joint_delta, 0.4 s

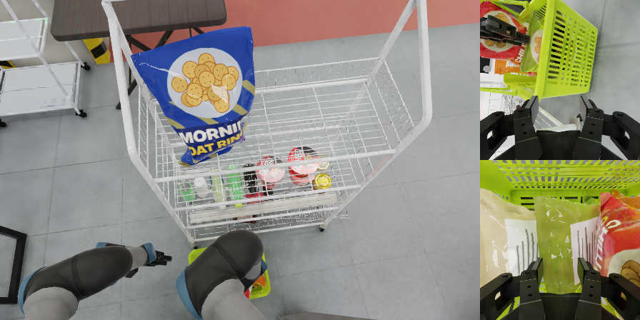R joints -145 32 64 -183 -95 35, 262 74 195, 0 -11 -99, 0 -99 11, 42. L joints -165 43 35 -131 -138 209, 374 300 200, -19 -82 -53, -15 56 -81, 50. Camera 152 1 1651, 42 -7 -91, -15 -99 1

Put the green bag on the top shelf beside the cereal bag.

R542492456614432551501 L500500500500500500499
